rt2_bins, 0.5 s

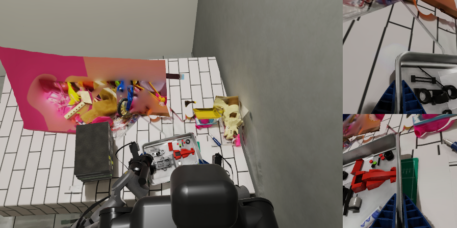R 309 -123 58, 74 38 -56, 18 -91 -38, 10. L 361 180 61, 69 -5 -72, 19 -95 25, 9. Camera 8 44 1285, 43 -2 -90, -5 -100 0

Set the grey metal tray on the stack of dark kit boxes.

0 128 128 128 128 128 128 255 128 128 129 128 128 128 255
